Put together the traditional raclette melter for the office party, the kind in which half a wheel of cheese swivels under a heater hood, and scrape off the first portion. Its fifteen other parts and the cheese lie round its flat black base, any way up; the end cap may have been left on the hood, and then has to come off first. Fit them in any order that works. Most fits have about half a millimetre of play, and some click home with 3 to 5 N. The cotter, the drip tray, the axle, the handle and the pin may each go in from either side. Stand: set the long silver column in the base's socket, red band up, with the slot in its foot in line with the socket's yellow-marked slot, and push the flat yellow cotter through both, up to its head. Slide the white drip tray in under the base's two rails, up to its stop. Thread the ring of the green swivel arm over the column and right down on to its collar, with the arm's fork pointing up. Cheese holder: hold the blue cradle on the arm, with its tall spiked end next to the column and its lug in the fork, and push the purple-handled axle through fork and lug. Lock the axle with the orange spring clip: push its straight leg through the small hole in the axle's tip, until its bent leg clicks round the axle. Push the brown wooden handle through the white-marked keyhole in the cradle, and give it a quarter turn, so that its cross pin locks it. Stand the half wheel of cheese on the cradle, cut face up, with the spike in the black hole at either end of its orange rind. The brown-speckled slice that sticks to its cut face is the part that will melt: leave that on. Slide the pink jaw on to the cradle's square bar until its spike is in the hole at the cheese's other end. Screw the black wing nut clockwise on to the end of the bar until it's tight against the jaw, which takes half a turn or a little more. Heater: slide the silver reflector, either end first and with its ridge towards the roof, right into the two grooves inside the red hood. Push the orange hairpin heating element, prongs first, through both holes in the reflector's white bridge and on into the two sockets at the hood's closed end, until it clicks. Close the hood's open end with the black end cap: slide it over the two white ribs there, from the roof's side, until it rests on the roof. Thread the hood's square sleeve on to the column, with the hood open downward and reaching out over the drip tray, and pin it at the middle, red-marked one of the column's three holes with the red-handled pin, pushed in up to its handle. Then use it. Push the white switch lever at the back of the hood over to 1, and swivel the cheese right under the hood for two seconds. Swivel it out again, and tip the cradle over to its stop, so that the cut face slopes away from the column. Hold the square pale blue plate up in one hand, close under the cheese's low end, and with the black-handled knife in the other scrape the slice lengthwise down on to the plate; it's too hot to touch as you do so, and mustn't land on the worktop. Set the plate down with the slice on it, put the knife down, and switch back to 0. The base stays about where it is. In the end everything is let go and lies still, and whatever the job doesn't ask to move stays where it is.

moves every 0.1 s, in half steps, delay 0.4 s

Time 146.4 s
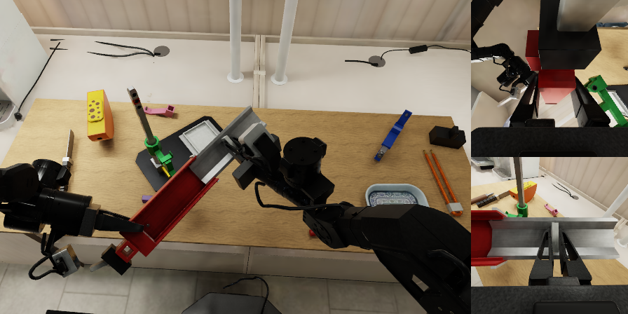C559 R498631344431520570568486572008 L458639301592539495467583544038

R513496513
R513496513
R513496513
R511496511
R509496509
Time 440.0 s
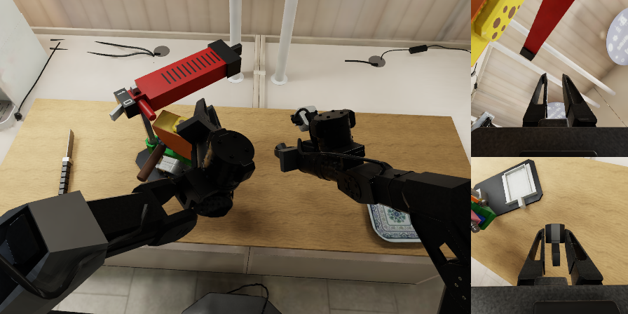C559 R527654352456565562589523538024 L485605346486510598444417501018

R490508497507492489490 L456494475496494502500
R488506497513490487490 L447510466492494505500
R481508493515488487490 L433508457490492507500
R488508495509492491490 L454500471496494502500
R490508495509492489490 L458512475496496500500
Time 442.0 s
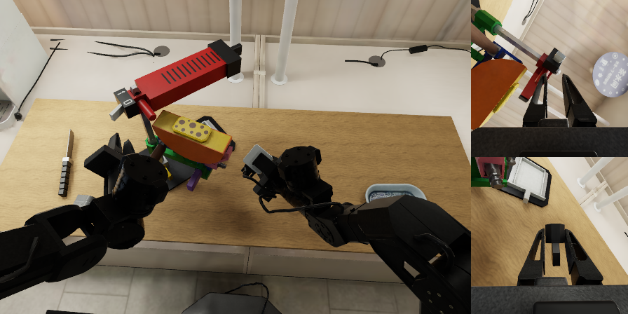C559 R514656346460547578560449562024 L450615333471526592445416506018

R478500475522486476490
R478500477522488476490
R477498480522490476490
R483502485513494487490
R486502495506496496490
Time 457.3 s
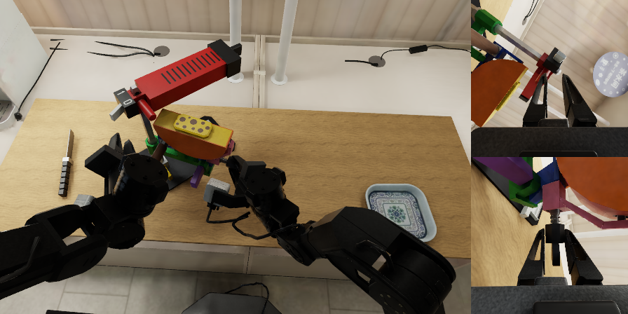C559 R499655345458532585524414545024 L450615333471526592446416507018

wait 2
R508500497
R514500495
R514498497
R516494499
R516496497
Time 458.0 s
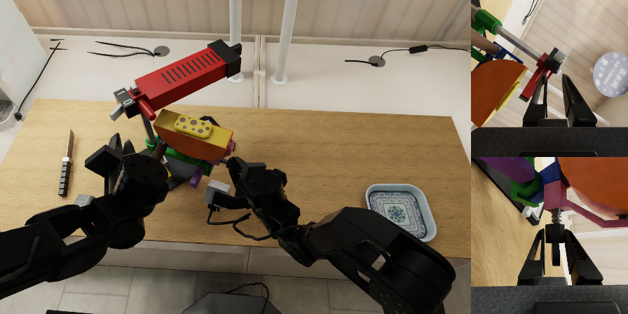C559 R500655344457532584523414545024 L450615333471526592446416507018

R516498497
R504498500
R492496503
R492498503
R496498502
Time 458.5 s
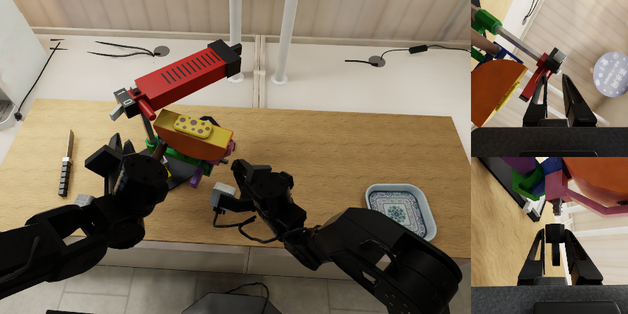C559 R503656343457533584524414545024 L450615333471526592446416507018

hold
hold
hold
hold
hold
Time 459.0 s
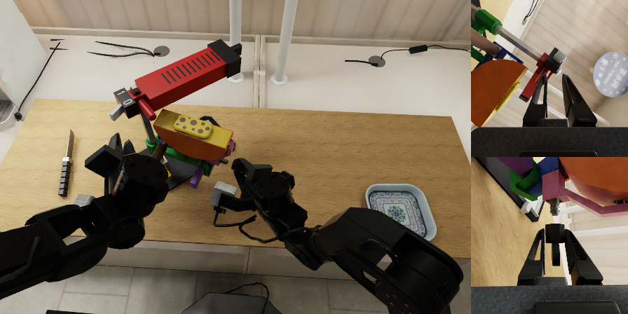C559 R502655344457532585524414544024 L450615333471526592446416507018

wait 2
R500498504500496500490
R500496506500494502490
R500496506500492502490
R502496506500494502490
R496498506
R490500505
R488500503
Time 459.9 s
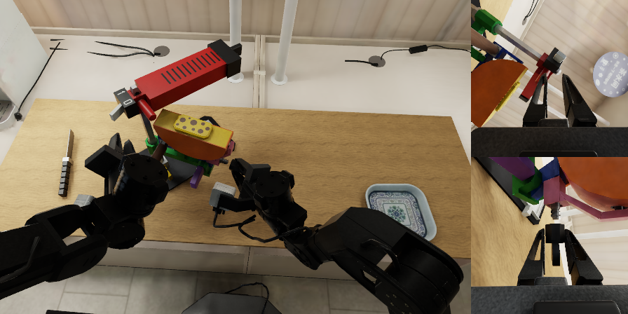C559 R501655343453532583523414546024 L450615333471526592446416507018

R492502503
R490502503
R492502503
R492502503
R486500501
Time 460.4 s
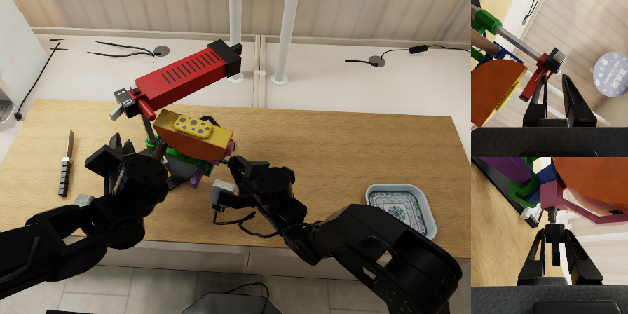C559 R500654345452531582523414546024 L450615333471526592446416507018

R500500500500500500490
R500500500
hold
hold
R504500498
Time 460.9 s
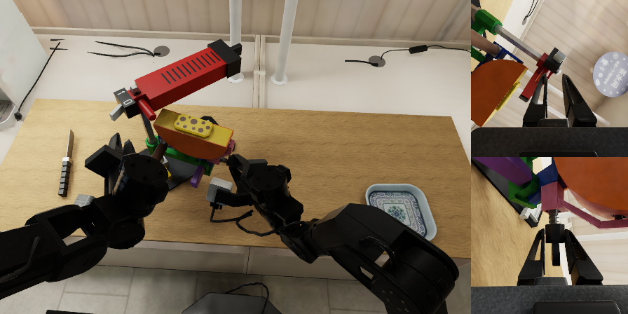C559 R500654346454532583523414545024 L450615333471526592446416507018

R510500497
R508498497500496502490
R506500498500494502490
R502498502
R498498502
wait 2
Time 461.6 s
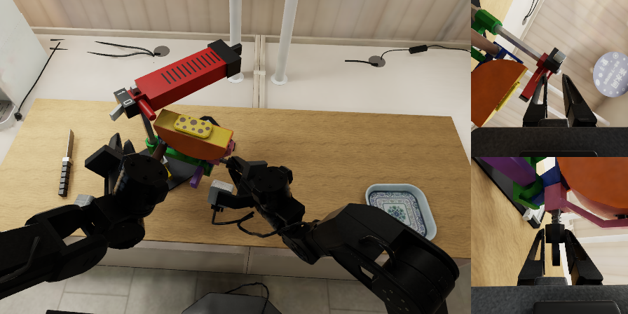C559 R499655344451532581522414547024 L450615333471526592446416507018

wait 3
R500498502
R498496502
R496498502
R496500502
R494500500
R492500501
R488500501
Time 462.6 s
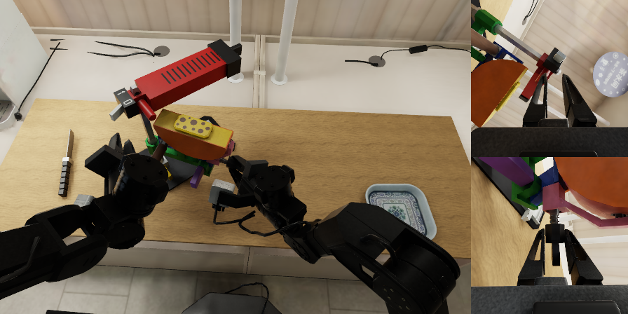C559 R499654345451531581522414546024 L450615333471526592446416507018

R486500501
R500500500500500500490
R500500500
hold
hold
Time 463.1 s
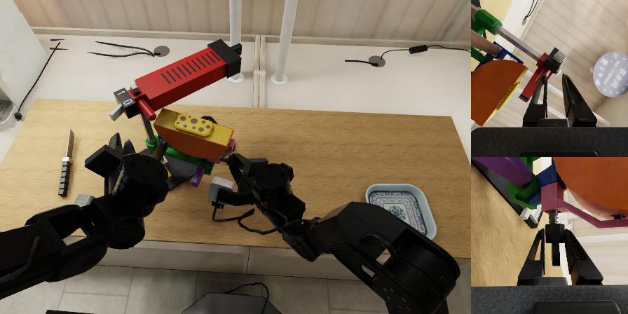C559 R500654346453532582522414546024 L450615333471526592446416507018

R496502496
R495504492
R495504492
R496504494
R496504494
R494504494
R494504494
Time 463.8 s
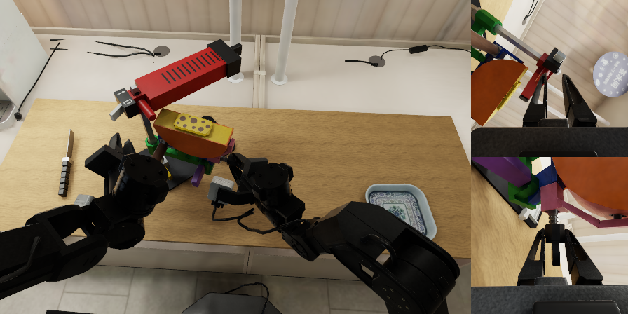C559 R500654346453531582523414546024 L450615333471526592446416507018

R494504494
R494504494
R494504494
R494504494
R494504496
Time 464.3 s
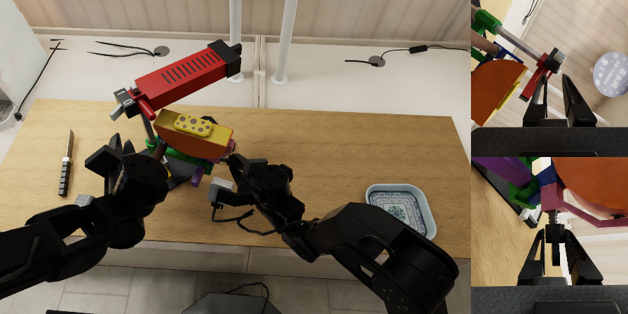C559 R499654346453531583523414545024 L450615333471526592446416507018

R496504496
R496504496
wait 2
R498500502
R494498502
R492498503
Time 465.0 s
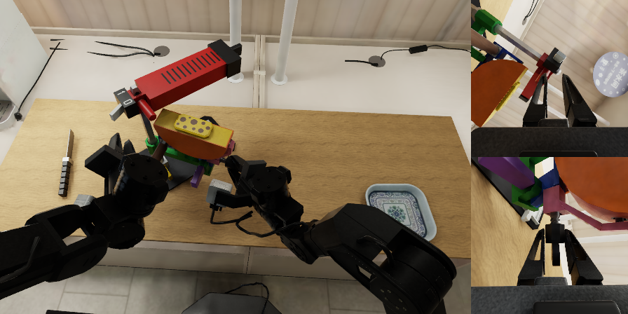C559 R499654345452531582523414546024 L450615333471526592446416507018

R494498504
R496498504
R496498504
R496500504
R496500504
R496500502
